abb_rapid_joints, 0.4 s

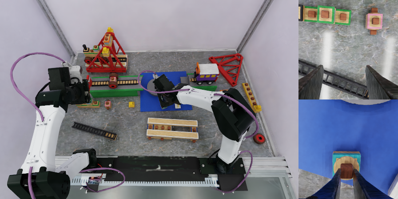R joints 41 108 68 -23 10 18, 320 -46 39, 46 18 -87, 37 -93 0, 12. L joints 6 61 61 -50 1 2, 267 330 201, 64 4 -77, 6 -100 0, 45. Camera -110 4 850, 49 3 -87, 1 -100 -3
T_ROB_R: MoveAbsJ [41.1,107.6,68.4,-23.0,10.0,17.6], vmax, fine, tool0;
T_ROB_R: g_MoveTo 12.4;
T_ROB_L: MoveAbsJ [6.1,61.0,61.2,-50.0,1.5,1.6], vmax, fine, tool0;
T_ROB_L: g_MoveTo 44.6;

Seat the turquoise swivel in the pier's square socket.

T_ROB_R: MoveAbsJ [39.2,111.5,88.5,-40.0,11.8,21.4], vmax, fine, tool0;
T_ROB_R: g_MoveTo 0.0;
T_ROB_L: g_MoveTo 45.3;
